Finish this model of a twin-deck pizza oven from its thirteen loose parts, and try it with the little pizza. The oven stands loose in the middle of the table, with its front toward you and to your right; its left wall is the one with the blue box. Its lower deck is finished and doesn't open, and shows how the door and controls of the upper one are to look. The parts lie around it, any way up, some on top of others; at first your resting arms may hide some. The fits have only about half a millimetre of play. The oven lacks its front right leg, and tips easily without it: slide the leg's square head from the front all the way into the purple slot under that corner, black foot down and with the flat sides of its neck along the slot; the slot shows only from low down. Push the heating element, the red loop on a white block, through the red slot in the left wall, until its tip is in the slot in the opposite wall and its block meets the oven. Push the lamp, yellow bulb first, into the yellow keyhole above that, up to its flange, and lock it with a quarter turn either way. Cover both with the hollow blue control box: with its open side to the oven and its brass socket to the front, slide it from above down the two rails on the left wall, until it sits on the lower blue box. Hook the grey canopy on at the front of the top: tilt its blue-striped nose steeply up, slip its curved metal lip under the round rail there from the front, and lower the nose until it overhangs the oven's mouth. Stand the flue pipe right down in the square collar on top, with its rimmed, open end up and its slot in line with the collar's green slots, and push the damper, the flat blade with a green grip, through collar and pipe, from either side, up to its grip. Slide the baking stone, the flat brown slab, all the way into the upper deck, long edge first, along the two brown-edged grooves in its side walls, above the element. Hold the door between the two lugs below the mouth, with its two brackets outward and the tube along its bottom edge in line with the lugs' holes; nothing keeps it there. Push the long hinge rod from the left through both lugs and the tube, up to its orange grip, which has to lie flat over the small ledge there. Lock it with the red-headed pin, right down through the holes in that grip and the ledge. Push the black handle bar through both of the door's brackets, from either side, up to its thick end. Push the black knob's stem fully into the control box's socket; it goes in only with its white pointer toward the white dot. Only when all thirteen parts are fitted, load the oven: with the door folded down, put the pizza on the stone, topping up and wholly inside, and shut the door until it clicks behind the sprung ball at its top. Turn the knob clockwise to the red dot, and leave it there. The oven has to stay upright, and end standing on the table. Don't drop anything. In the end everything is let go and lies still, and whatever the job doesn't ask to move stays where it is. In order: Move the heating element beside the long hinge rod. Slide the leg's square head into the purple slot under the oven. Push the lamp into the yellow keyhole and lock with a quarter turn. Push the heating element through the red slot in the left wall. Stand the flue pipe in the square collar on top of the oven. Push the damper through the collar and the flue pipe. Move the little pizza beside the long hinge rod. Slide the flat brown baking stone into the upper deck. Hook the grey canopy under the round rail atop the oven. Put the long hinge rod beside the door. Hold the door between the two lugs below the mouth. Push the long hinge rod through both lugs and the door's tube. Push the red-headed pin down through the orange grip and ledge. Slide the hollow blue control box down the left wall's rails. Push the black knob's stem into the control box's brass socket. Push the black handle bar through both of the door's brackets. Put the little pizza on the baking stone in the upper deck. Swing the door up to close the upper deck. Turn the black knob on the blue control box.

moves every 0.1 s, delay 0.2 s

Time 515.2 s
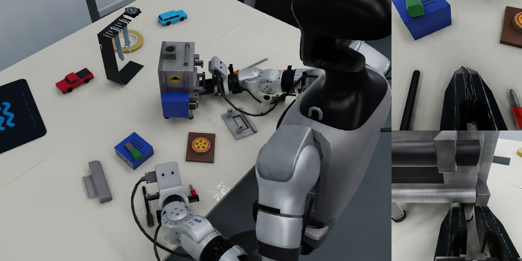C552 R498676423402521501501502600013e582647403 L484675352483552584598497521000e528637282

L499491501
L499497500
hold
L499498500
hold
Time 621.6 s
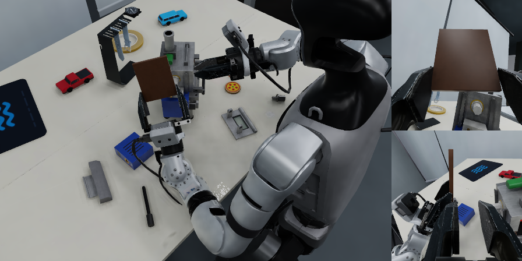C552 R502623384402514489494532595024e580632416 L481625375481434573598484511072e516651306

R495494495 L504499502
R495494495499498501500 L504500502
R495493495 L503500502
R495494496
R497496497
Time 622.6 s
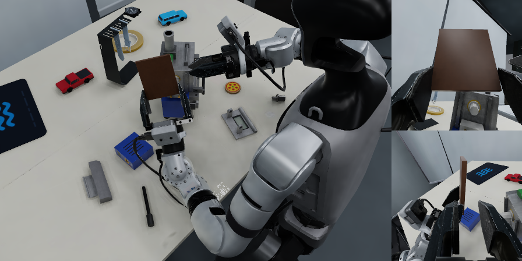C552 R499620381402513487492533594024e575631416 L482625376483434573598485509072e516651307

hold
hold
R492501497499499500500
R486503496
R483505496499499500500
R486504498
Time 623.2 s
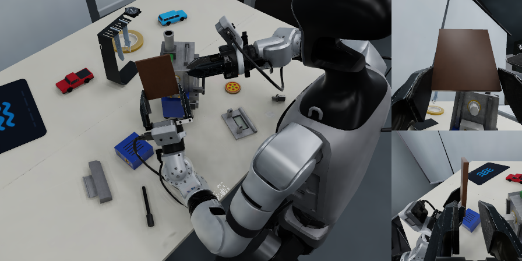C552 R497620380402513486491535593024e574631416 L482625376483434573598485509072e516651307

R490503499
R492501500
R492500500
R492499499
R493499499
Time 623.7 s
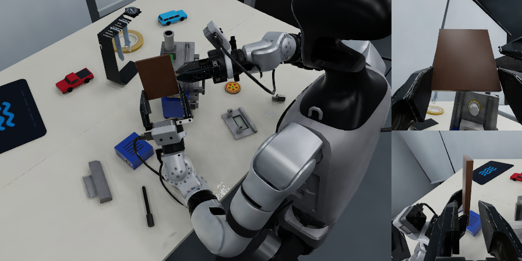C552 R492622379402514486491535593024e569632414 L482625376483434573598485509072e516651307

R493500500
R493500500
R495499500500499501495
R498498500500499501495
R499497500
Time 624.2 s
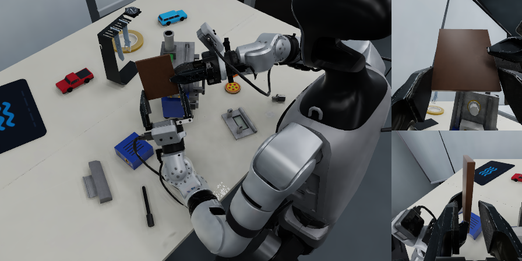C552 R489623379402514485491536593022e567632413 L482625376483434573598485509072e516651307

R500497500
R500497500
R500497500
R500497500501500501481
R500498500501500501481
R500498500500500501493
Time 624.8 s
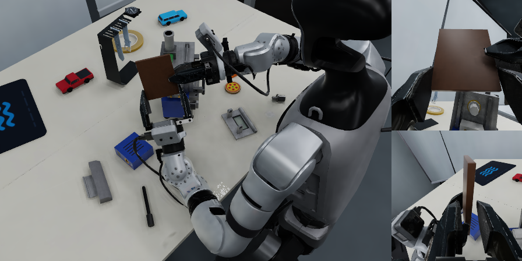C552 R489622379402514485491535593007e567632413 L482624376483434573598485509072e516651307

R500499500500500501494
R500499500500500501494
hold
hold
hold
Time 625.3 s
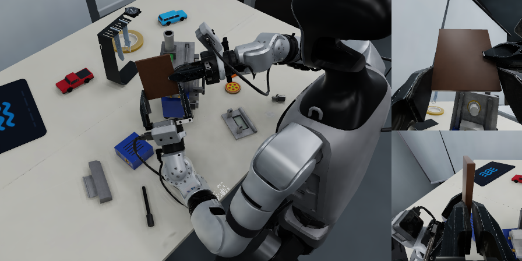C552 R489622379402514485491534593007e567632413 L482624376483434573598485509072e516651307

hold
L499500500500500500514
L499500500500500500509
L499501500500500500507
hold
hold
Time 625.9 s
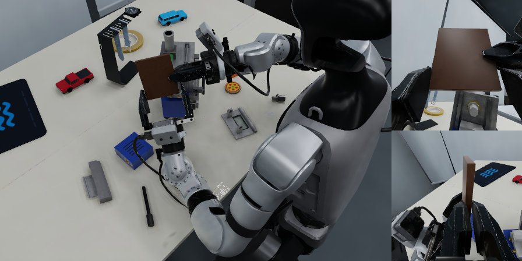C552 R489622379402513485490535593007e567632413 L482624376484434573599486509079e516651307

hold
hold
L500502497
L501503495
L501506491
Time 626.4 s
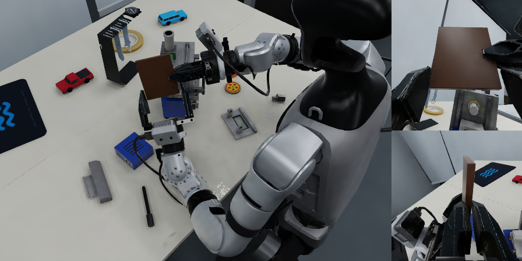C552 R489622379402513485490535593007e567632413 L482625376484434573599486509079e516651306

L502510488
L502514484
L503516482
R505500500500504503494 L494515485495498499500
R509499500501508507494 L486512488490497499500
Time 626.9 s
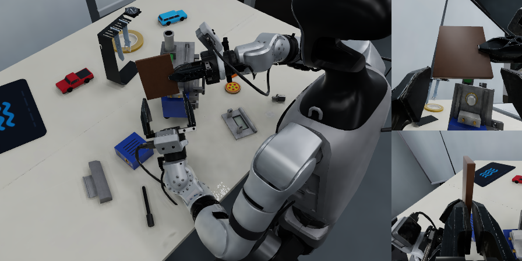C552 R489622379402513485490535593007e568633413 L484629371485434573599486508079e518650304

R513497502502510511494 L481514489485496499500
R513496506504512513494 L479516489483496498500
R514495511506514514494 L477519487481495498500
R515494513507514515494 L475521485480495498500
R517494514509514515494 L475523483479495497492
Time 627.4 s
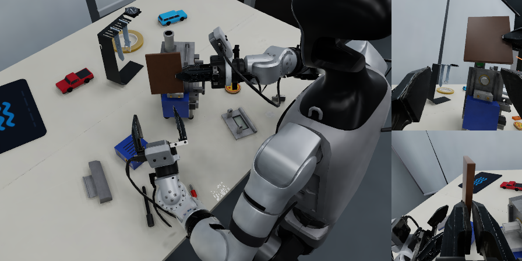C552 R493623382400500502502532595007e573639409 L477635367480451585598489516079e516645297

R518494514510514515494 L475523483479494497492
R519494513512514514494 L474524482479493498491
R520495513513513513494 L474524482479494498495
R521496512515512512494 L473525480478493498492
R521497512515512510494 L473526479478493498494
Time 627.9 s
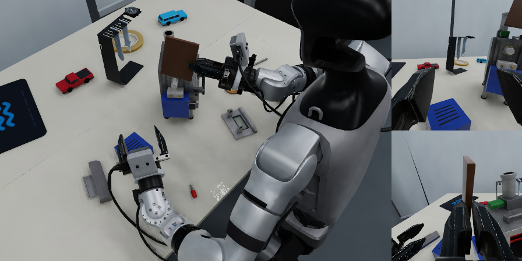C552 R501621390405478524519521596007e581645405 L467645361474481595597493525068e512636290

R521498510517511509494 L474525479478493499492
R521499509517511508494 L473525478478493499495
R521500508518511506494 L474525478477493499492
R520501506519510505494 L475527478477493499494
R519502505520509503494 L476525478477494499500e494490500
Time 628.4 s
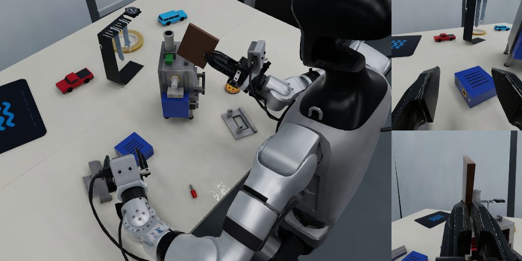C552 R510621397415459533536501593007e590645404 L457656354467513593594500533055e509629288

R518504504520509501494 L476526477477494500500
R517505502519508499494 L477524475477493500500
R516506501520507498494 L478521474477493501500
R514507501520506497494 L486515481484495500500
R513508501520506496494 L491507488491497501500
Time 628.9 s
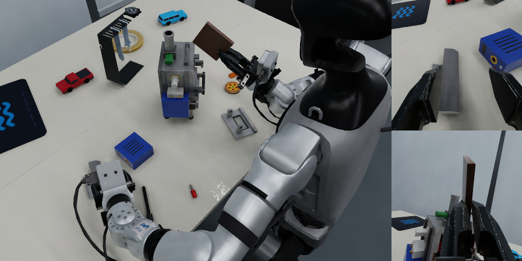C552 R517622401421447531550474583007e596642405 L449667347461542582592509538052e506626289

R512510500519505494494 L494501492496498501500
R511510500520505493494 L494498494498499502500
R509512501520505491494 L494497495
R508513501519505490494 L494497495
R507515502519504489494 L495497496
